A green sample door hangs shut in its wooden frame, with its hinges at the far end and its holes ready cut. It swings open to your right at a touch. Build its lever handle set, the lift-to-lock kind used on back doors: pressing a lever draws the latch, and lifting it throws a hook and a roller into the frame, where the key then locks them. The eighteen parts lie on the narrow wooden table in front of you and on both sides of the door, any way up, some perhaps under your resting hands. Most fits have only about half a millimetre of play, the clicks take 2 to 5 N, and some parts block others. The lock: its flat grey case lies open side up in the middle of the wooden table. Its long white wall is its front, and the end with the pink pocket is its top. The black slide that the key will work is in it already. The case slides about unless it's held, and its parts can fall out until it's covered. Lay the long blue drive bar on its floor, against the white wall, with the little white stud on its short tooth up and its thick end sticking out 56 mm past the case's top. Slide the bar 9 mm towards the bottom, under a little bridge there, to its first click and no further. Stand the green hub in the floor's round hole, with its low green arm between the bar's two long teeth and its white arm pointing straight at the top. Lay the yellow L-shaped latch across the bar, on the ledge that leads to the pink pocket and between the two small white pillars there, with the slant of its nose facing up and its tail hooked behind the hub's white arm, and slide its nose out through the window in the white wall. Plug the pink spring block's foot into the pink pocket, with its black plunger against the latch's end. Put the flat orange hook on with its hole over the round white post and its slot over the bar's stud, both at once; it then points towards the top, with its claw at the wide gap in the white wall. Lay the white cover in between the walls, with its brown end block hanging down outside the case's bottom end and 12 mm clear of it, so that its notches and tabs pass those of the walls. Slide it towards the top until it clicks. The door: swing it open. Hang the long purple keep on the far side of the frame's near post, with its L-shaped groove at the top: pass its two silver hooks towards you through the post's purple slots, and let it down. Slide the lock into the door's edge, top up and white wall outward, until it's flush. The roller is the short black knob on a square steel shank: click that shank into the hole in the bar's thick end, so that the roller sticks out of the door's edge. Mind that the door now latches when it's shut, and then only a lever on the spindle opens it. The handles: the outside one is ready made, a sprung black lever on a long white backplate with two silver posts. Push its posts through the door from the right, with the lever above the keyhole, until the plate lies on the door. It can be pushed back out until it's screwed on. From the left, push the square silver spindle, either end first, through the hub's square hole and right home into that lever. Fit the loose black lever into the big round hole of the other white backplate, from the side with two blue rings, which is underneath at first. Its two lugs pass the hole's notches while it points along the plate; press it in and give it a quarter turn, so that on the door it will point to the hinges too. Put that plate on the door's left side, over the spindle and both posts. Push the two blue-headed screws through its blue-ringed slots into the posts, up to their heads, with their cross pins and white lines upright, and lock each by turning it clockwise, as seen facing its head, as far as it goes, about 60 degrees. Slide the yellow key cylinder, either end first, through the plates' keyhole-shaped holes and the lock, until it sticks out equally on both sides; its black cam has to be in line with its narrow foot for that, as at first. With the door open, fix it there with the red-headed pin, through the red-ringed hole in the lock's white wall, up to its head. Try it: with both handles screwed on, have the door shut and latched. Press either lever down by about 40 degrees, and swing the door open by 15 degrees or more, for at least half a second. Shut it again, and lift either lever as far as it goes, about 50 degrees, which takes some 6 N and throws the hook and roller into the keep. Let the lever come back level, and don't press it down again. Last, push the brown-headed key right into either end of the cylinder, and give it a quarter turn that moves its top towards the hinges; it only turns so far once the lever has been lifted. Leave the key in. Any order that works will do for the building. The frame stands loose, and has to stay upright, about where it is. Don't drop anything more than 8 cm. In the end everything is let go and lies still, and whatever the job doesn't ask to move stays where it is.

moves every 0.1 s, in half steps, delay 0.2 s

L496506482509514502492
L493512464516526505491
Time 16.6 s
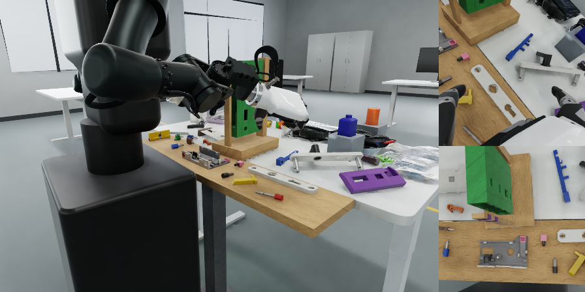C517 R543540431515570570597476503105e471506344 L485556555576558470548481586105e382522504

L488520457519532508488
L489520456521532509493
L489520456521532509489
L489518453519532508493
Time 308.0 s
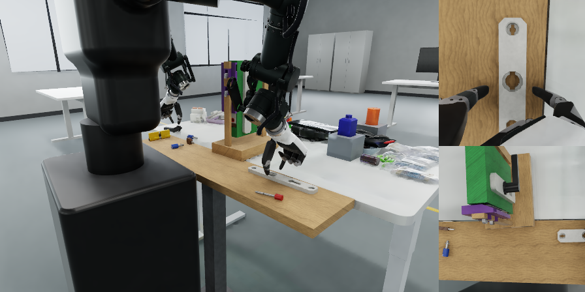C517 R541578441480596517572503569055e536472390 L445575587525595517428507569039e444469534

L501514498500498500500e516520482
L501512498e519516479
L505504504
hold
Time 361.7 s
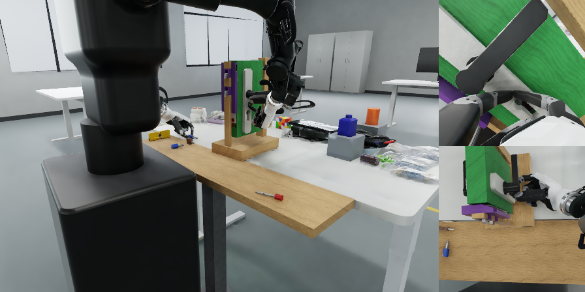C517 R527541500429501570550571550000e533473409 L466585555551580468552501585017e384496537

hold
L502466497499500502490
L505432494496500502490
L525406481485506509490
L540398468476510517490
L556388465475510516490
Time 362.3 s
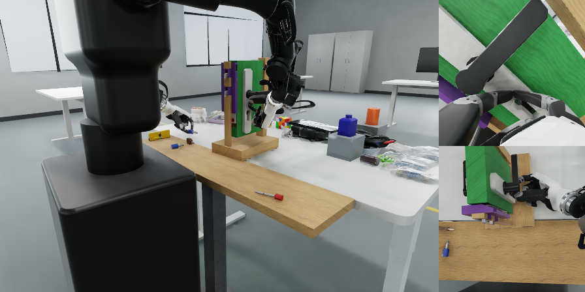C517 R527541500429501570550571550000e533473409 L466577554548581465552506585017e382491540

L556388465475510516490
L553390465476512517490
L554388466478512515490
L556390465476510514490
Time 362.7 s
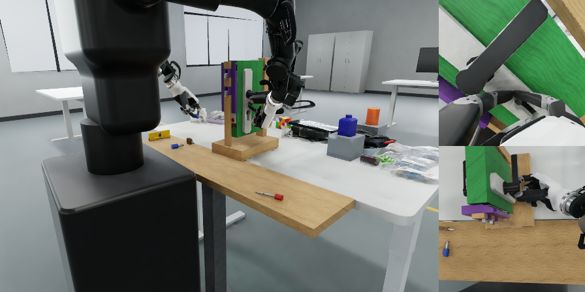C517 R527541500429501570550571550000e533473409 L474557546533578447555530578017e387479545

L557392466475510516490e591376523
L553390475480512520490e599360507
L557380476478512518490e605362486
L560378476479510517490
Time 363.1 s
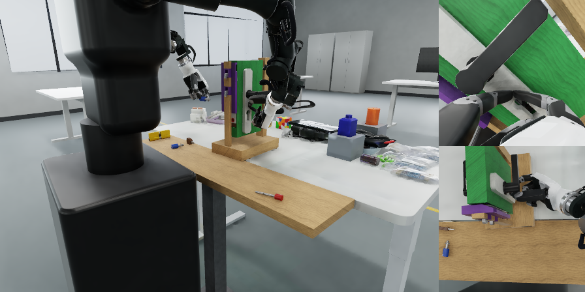C517 R527541500429501570550571550000e533473409 L483537537519568429554553565017e400464549

L559386477482510516490
L540432481491508511490
L527470495
L513492490499500502490
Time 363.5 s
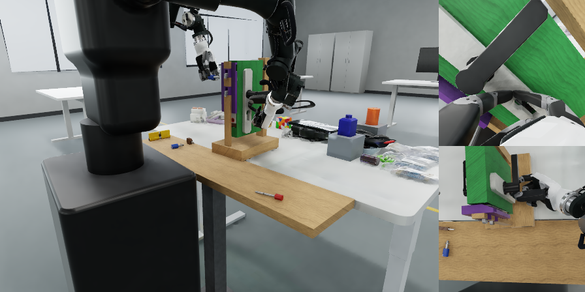C517 R527541500429501570550571550000e533473409 L493516530505556417551570551017e420442543

L513494490e523480480
L512496491e525478479
L511494493
L510494490499502502490
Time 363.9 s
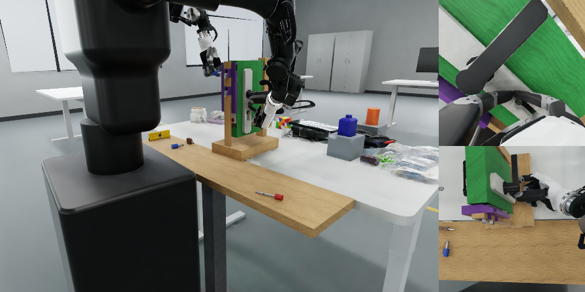C517 R527541500429501570550571550000e533473409 L496513528504556417550571550017e426437539

L512494491
L507498495e515486484
Le510486487
hold
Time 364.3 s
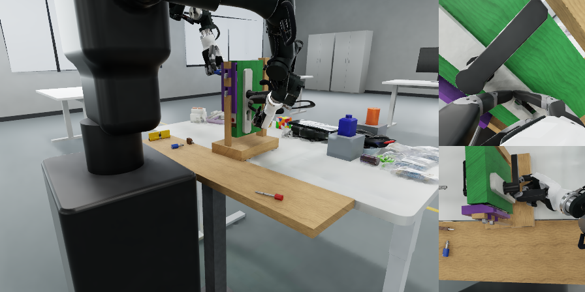C517 R527541500429501570550571550000e533473409 L498512526503556417550571549017e428436537

hold
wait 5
Le515482481
Le531468461
L499500504e538464448
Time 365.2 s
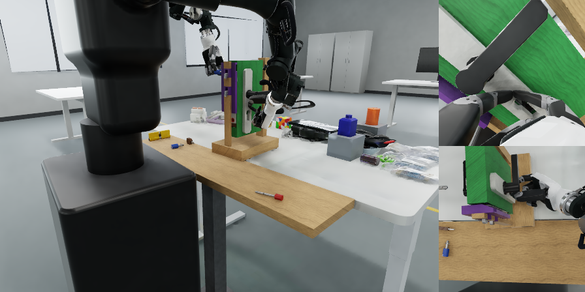C517 R527541500429501570550571550000e533473409 L498512526503555417550571549017e430434535

L499498504
L504492501
L509488495
L508492496
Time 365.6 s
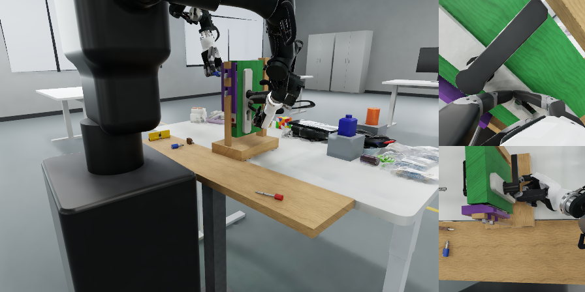C517 R527541500429501570550571550000e533473409 L497514527502556417549572550017e435430530

L505494497
hold
hold
hold
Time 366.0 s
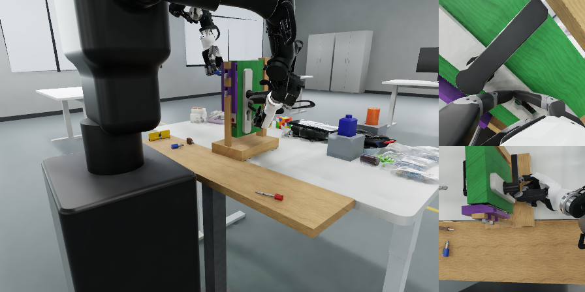C517 R527541500429501570550571550000e533473409 L498512526503556417550571550017e435429529

hold
hold
hold
L511500489504500495490
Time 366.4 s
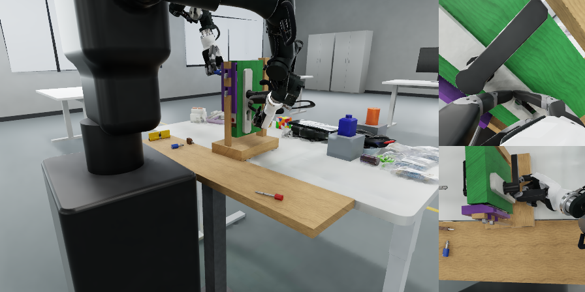C517 R527541500429501570550571550000e533473409 L498512526503556417550571549017e436429528

L520502480508502493490
L520502478507504495490
L516502482505502497490
L509502489
L506500489503500500490
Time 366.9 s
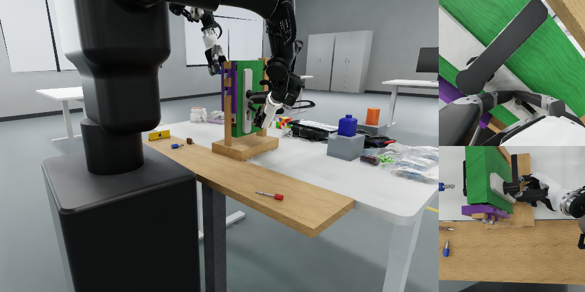C517 R527541500429501570550571550000e533473409 L502512524504559419553567552017e436427526

L507500491501500498490
L509500489501502498490
L509502489e512494484
L511502489501500498490e514494483
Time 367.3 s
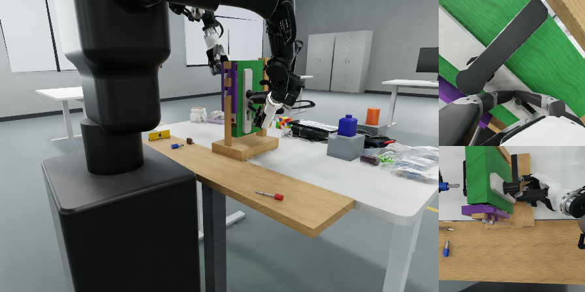C517 R527541500429501570550571550000e533473409 L504512522505560420554566553017e437427525

L508502493504500498490
L502500497
hold
hold
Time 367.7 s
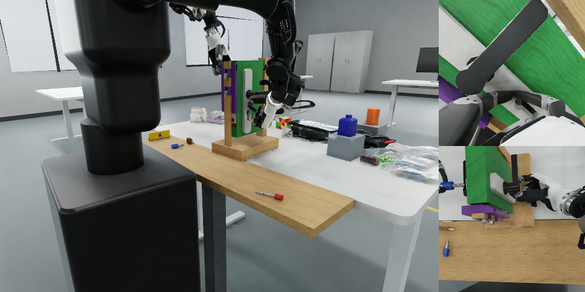C517 R527541500429501570550571550000e533473409 L506512520506561421555564554017e439426522

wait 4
L504500498
L508500493502502501490
L509500492
L506500492
L504502495
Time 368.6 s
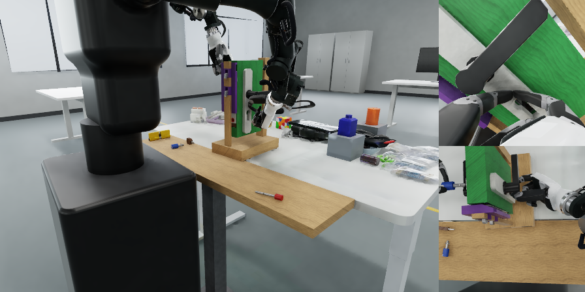C517 R527541500429501570550571550000e533473409 L506512519505562422555564554017e440426522

L504502495
L505502494
L505502494
L505502494
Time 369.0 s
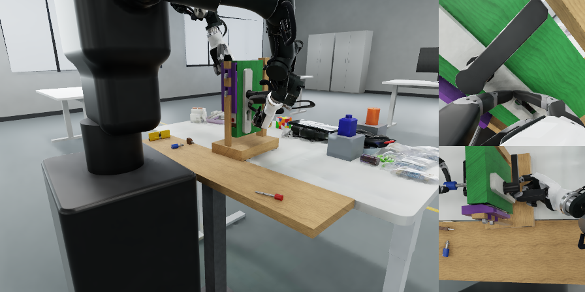C517 R527541500429501570550571550000e533473409 L507512518505562422555564554017e441426521

L505502497
L504502495e511500489
L505500494e510500487
L505500494
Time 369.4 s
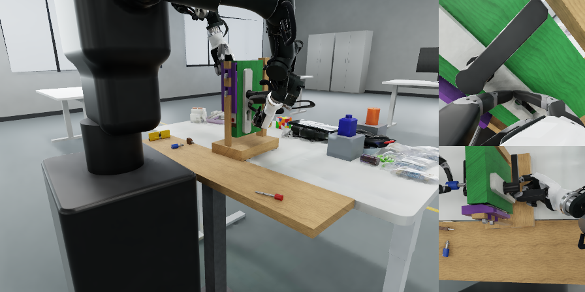C517 R527541500429501570550571550000e533473409 L508512518505562422555564554017e441426520

L505500494
L505500494
L505500494
L505500494
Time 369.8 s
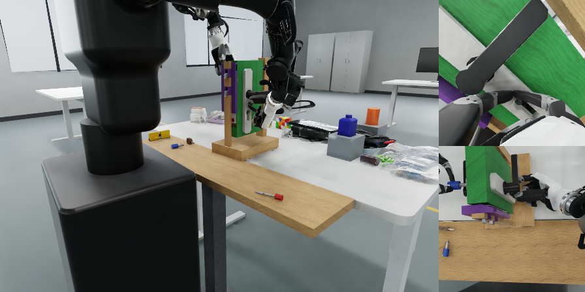C517 R527541500429501570550571550000e533473409 L509512517505562422555564554017e442426519

L505500494
L506500492
L509500492
L500500500
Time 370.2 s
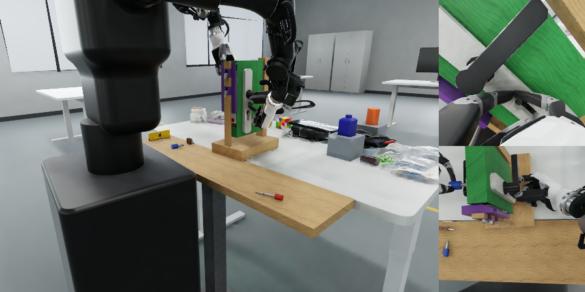C517 R527541500429501570550571550000e533473409 L509512517504562422554564554017e443426519

L500500500500500500490
hold
hold
hold
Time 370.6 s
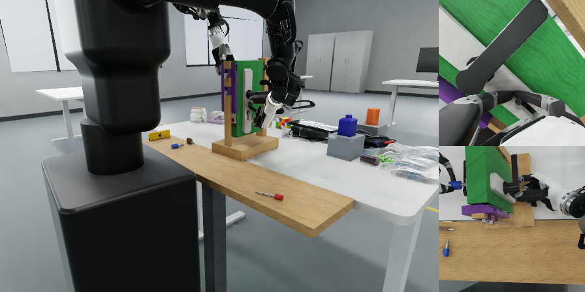C517 R527541500429501570550571550000e533473409 L509512517504562422555564554017e443426519

hold
L501500498
L502500497
L504500495
L504500495498500499490
L507500495
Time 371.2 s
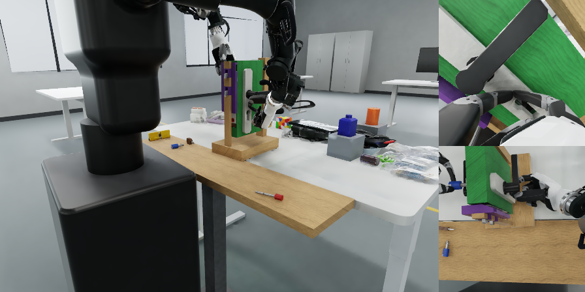C517 R527541500429501570550571550000e533473409 L509512517504563422554564554017e443426518

L508500493
L509498492
L510498490
L500500500500500500490
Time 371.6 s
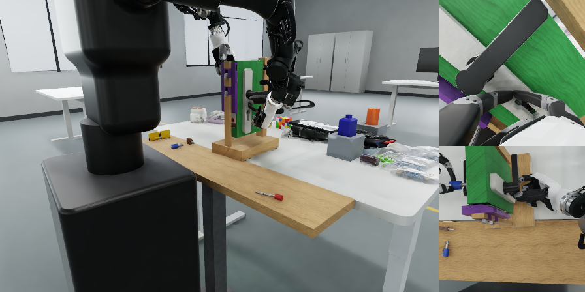C517 R527541500429501570550571550000e533473409 L509512517504563422554564554017e443426518

hold
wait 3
L501500498505500494490
L502500497510500487490
L502498497511500486490
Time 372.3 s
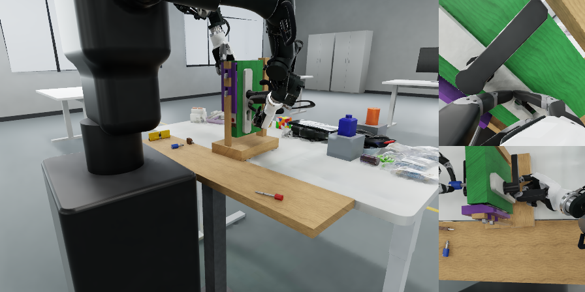C517 R527541500429501570550571550000e533473409 L509512517504563423554564555017e443426518

L504496495510500485490
L505496497510500485490
L507494495510500485490
L507494495506500489490
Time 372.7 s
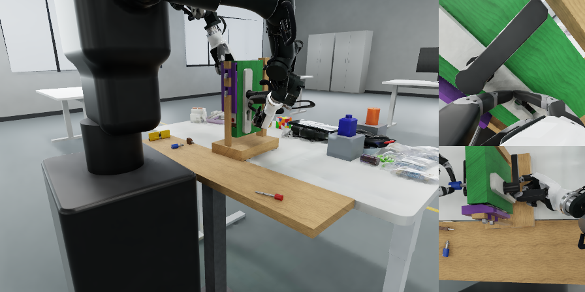C517 R527541500429501570550571550000e533473409 L509513517510569428559554560017e440422516

L507494495501500493490
L507494495
L507494495
L507494495
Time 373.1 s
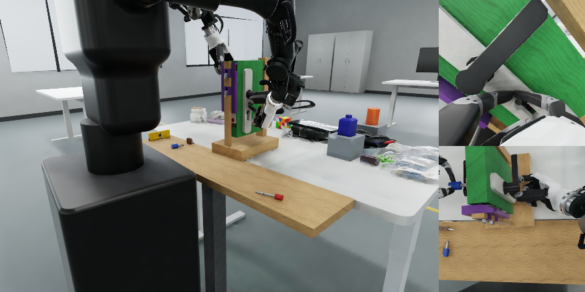C517 R527541500429501570550571550000e533473409 L509513517513571431562549562017e439420515

L507494495
L507494495
L507494495
L505496497493500505490
L502500497486500512490
L502500497484500513490
L504498498484500513490
